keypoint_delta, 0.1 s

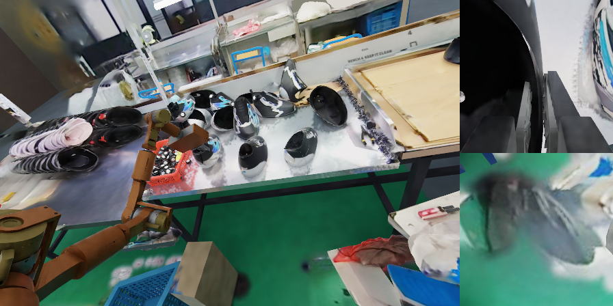R 480 959 -65, 15 95 29, 88 1 -48, 84. L -301 563 747, 35 90 27, 93 -31 -19, 4. Base. Head 36 46. Camera 675, -21 62 75, 95 32 0

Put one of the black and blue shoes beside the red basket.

R500500500 L474499516504500494513498495 B500500500 E499500
